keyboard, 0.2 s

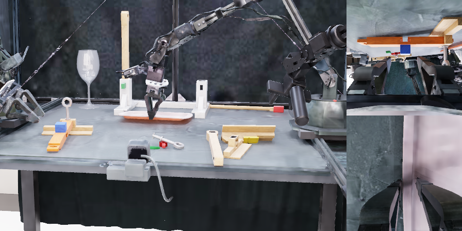R -65 294 1522, -21 98 4, 14 -1 99, 17. L -344 251 1282, 86 50 7, -1 -11 99, 48. Camera 321, 0 19 98, 100 -1 0

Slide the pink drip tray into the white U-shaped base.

R> x17 L> x1
